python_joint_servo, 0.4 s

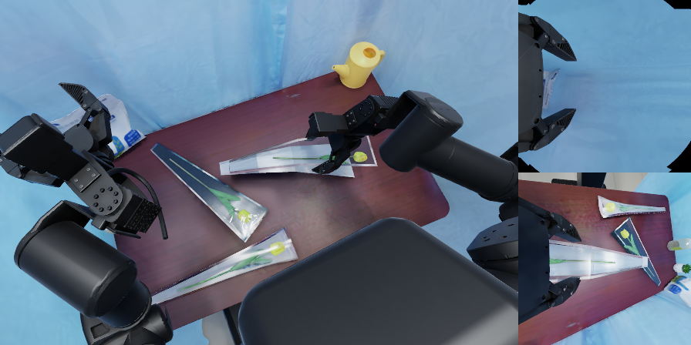R joints -5 -55 21 -135 8 58 70, 350 -189 129, 8 41 -91, 98 -19 1, 86. L joints -16 16 -1 -152 56 69 77, 485 295 467, 89 45 -6, 46 -89 0, 108. Camera 155 40 836, 26 -10 -96, -36 -93 0
right.servo_j([-0.089, -0.958, 0.368, -2.355, 0.143, 1.015, 1.226])
right.gripper.move(0.086)
left.servo_j([-0.287, 0.285, -0.021, -2.648, 0.970, 1.199, 1.336])
left.gripper.move(0.108)

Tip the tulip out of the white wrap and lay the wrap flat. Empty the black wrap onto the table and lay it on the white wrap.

right.gripper.move(0.075)
left.servo_j([-0.296, 0.286, -0.021, -2.645, 0.977, 1.199, 1.336])
